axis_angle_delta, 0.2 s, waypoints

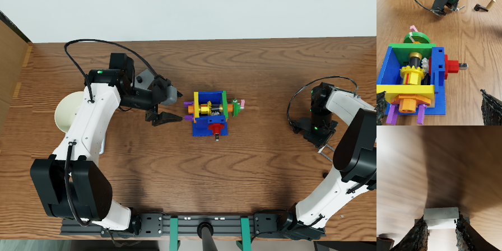R 275 -415 17, -34 -36 -87, 73 -68 -1, 23. L 336 88 223, 2 -86 -51, -100 -2 0, 70. Camera 68 33 799, 34 4 -94, 0 -100 -4

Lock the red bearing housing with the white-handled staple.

right position: 0.1 0.0 0.7; rotation: -0.24 -0.97 -0.07 0.2; gripper: 0.0
left position: -0.1 -0.1 0.1; rotation: -0.71 0.69 0.12 0.6; gripper: 7.0
